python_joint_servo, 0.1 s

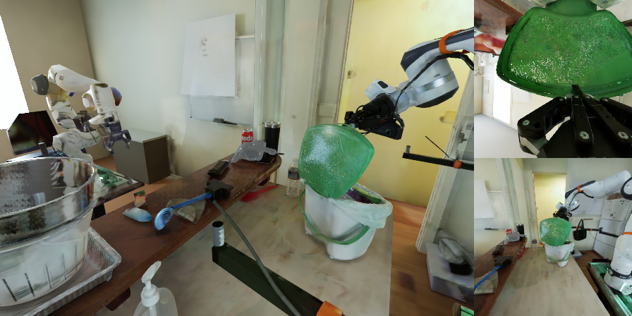R joints -34 -5 -15 -112 63 78 -116, 473 -168 421, 44 83 -35, -89 46 -2, 0. Camera 259 590 580, 61 -72 -34, -76 -65 0
arm.servo_j([-0.592, -0.085, -0.265, -1.954, 1.094, 1.355, -2.017])
arm.gripper.move(0.000)

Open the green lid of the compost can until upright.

arm.servo_j([-0.581, -0.136, -0.248, -2.003, 1.114, 1.394, -1.974])
